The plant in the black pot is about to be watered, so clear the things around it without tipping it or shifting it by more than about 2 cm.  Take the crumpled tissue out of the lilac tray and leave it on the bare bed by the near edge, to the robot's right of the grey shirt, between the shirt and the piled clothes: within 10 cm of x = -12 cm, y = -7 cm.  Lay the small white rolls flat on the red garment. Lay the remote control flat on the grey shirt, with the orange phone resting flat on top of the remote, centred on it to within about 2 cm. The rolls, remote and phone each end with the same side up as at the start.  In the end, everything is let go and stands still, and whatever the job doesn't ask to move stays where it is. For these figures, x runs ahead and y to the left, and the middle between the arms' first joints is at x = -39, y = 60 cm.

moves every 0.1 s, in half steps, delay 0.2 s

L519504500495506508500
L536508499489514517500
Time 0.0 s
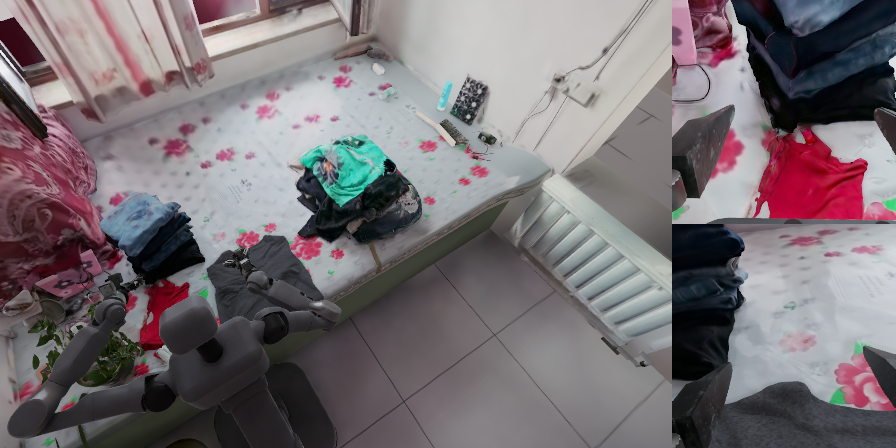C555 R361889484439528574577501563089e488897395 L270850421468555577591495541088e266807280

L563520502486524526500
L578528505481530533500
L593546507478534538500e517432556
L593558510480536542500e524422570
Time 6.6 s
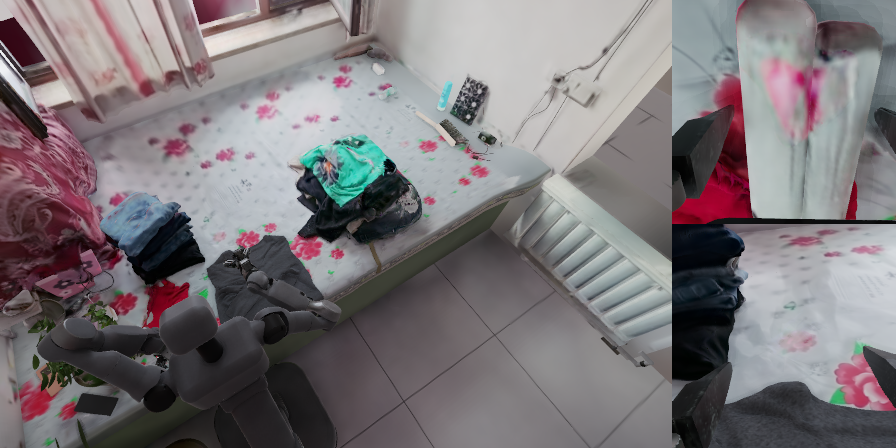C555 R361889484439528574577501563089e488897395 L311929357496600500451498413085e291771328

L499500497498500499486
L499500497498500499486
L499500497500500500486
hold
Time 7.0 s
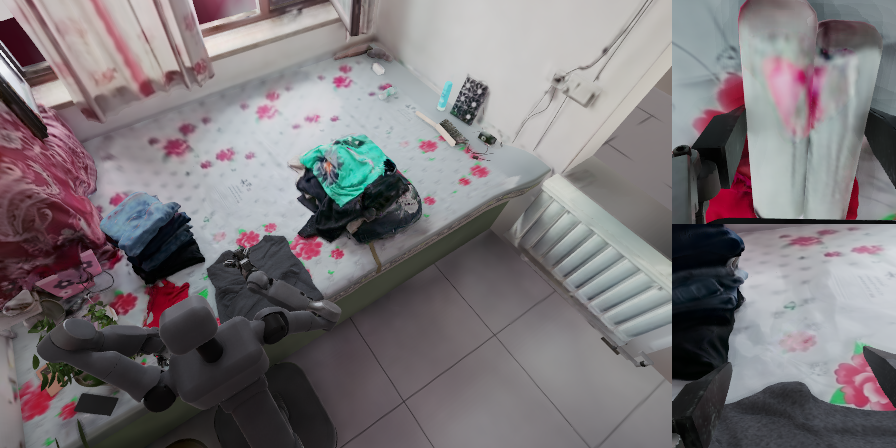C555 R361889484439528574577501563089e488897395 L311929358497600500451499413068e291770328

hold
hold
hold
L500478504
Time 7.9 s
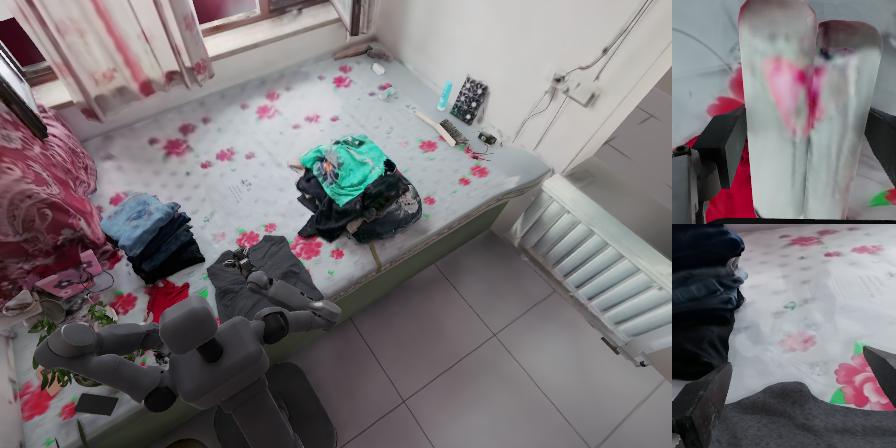C555 R361889484439528574577501563089e488897395 L311922360496600498450496414068e295766323

L446474629504516500490e481520526
L441474629504518500490e474526526
L441478629506516499490
L442482627506516499490
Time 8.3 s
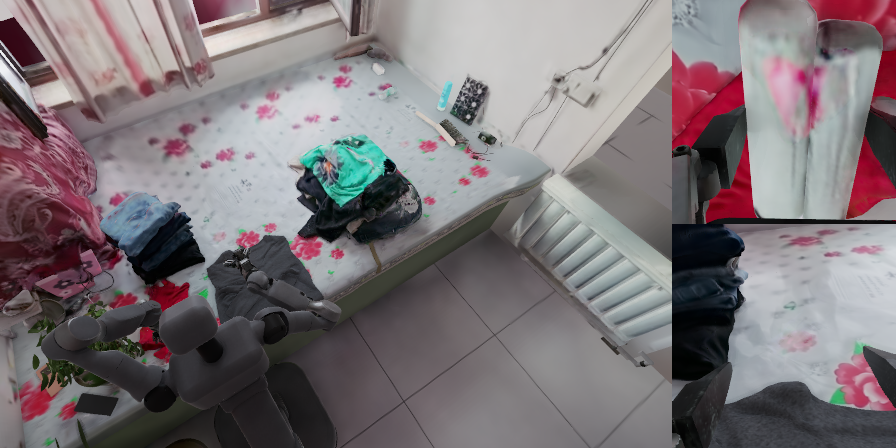C555 R361889484439528574577501563089e488897395 L303916382494600499440495420068e296767329

L446498615504514498490
L451512602503512499490e467552548
L471534564e464554538
L490548534
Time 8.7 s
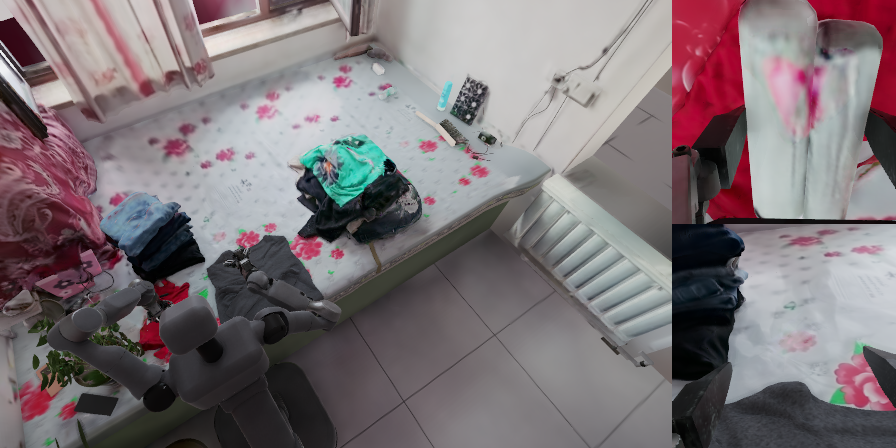C555 R361889484439528574577501563089e488897395 L292915403496600500431497428068e292774337

L501540510
L500524507
L499512509e481520500
L500510507e481520497
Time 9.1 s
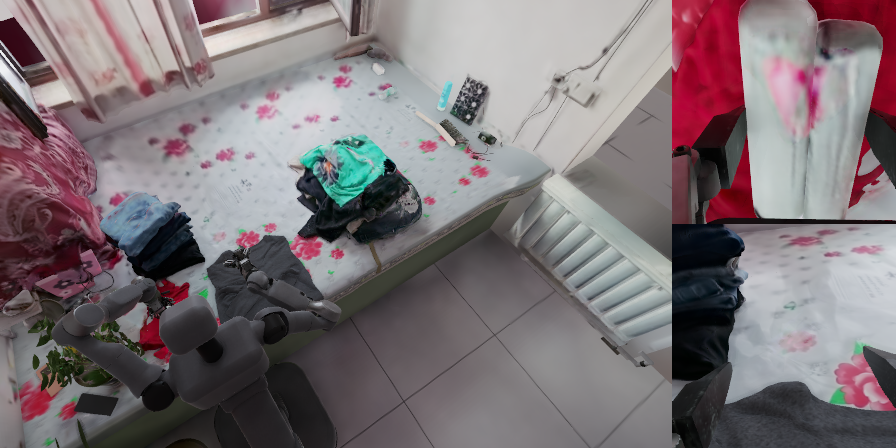C555 R361889484439528574577501563089e488897395 L290922409496600501430498429068e287782343

L505504508501500498522
L503500507501500498522
L501498506501500498518
L501498506503500499506
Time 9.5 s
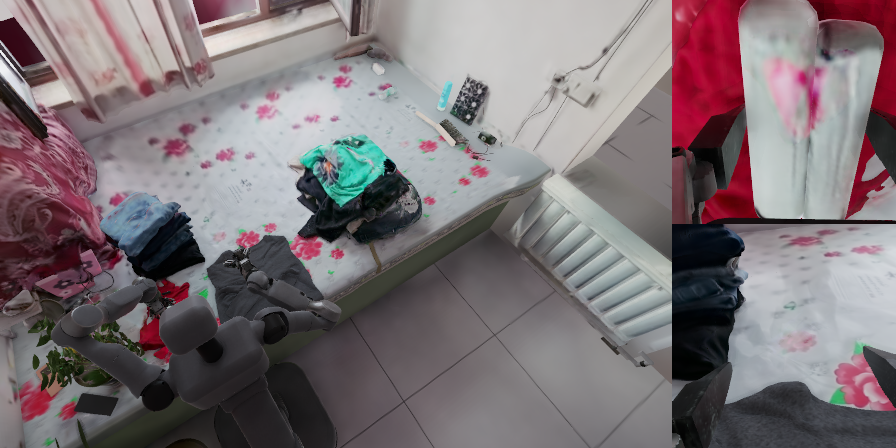C555 R361889484439528574577501563089e488897395 L290924409496600501430497429076e285784343

L500498507
L501498506
L502498504
hold
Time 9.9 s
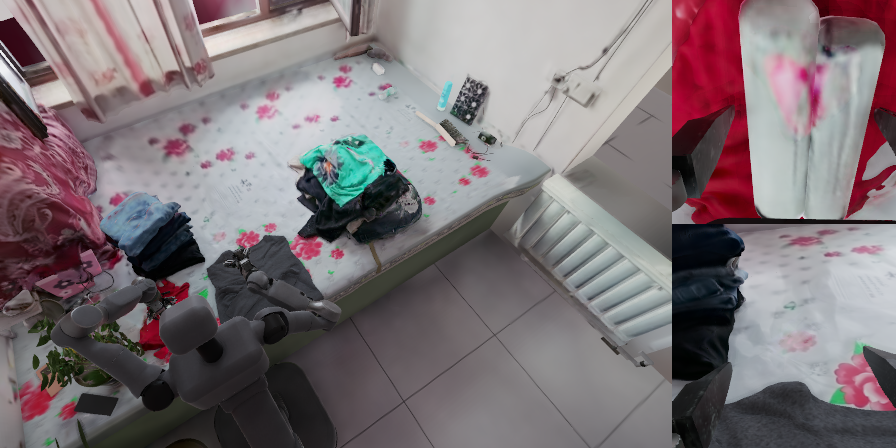C555 R361889484439528574577501563089e488897395 L289924409496600501430498429088e284784342

hold
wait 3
L499474502501500503500
L500448504502502504500
Re520466527 L499436516517510518500
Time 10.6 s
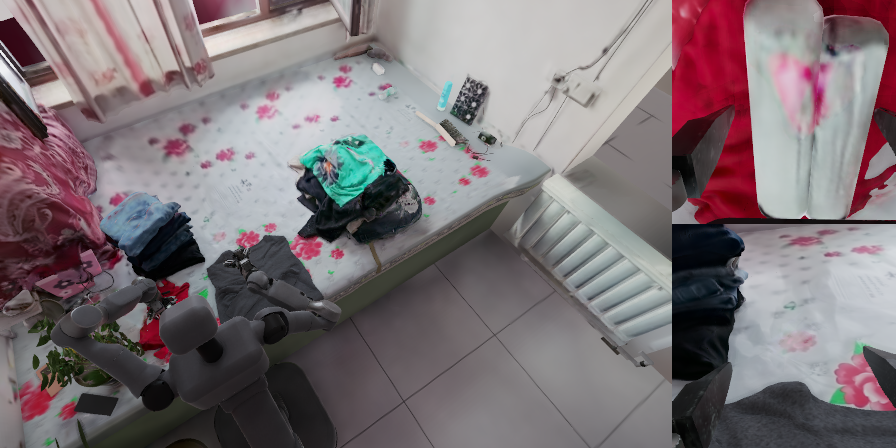C555 R361889484439528574577501563089e488896395 L289923410496600502430498429088e285783342

Re528454534 L498440525528518530500
L505468525533526533500
L502494530535530534500
Re518462528 L499512531531536529500
